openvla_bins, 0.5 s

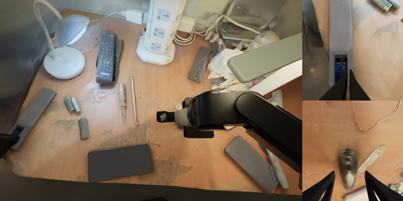R 118 63 475, -2 25 97, 0 -97 25, 51. L -352 101 400, 7 -7 100, 93 37 -4, 3. Camera 480, 13 -39 -91

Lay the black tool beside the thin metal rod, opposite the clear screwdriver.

123 133 137 108 150 119 133 127 128 128 127 127 128 10
